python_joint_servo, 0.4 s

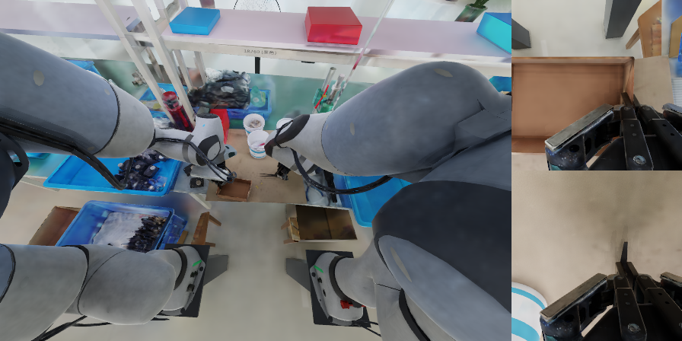R joints 76 16 -49 -144 62 149 -116, 412 -92 49, 0 29 -96, -100 2 0, 8. L joints -9 2 -9 -149 -4 133 -9, 329 190 69, -32 5 -95, 11 99 1, 4. Camera 66 4 710, 48 2 -87, 4 -100 -1
right.servo_j([1.325, 0.279, -0.852, -2.520, 1.077, 2.609, -2.017])
right.gripper.move(0.008)
left.servo_j([-0.155, 0.034, -0.154, -2.605, -0.061, 2.324, -0.151])
left.gripper.move(0.004)

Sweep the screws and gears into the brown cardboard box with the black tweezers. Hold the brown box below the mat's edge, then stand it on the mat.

right.servo_j([1.271, 0.364, -0.749, -2.452, 1.168, 2.601, -2.045])
right.gripper.move(0.000)
left.servo_j([-0.321, -0.204, -0.291, -2.860, -0.301, 2.388, -0.277])
left.gripper.move(0.000)
